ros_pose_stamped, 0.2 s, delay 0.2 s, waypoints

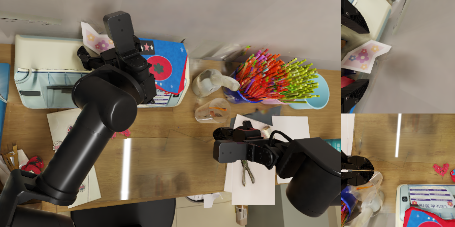R 333 -190 178, 24 7 -97, 97 1 24, 0. L 601 162 186, 64 30 -71, 42 -91 0, 105. Camera 316 197 842, 12 -33 -94, -4 -94 32
right_pose: {position: {x: 0.3335, y: -0.1903, z: 0.1782}, orientation: {x: 0.694, y: 0.709, z: 0.109, w: 0.061}}
right_gripper: {position: 0.0000}
left_pose: {position: {x: 0.6010, y: 0.1622, z: 0.1861}, orientation: {x: -0.902, y: -0.198, z: -0.374, w: 0.081}}
left_gripper: {position: 0.1052}

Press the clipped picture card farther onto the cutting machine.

right_pose: {position: {x: 0.3332, y: -0.1904, z: 0.1784}, orientation: {x: 0.695, y: 0.708, z: 0.111, w: 0.060}}
right_gripper: {position: 0.0003}
left_pose: {position: {x: 0.6075, y: 0.1706, z: 0.1755}, orientation: {x: -0.901, y: -0.199, z: -0.375, w: 0.083}}
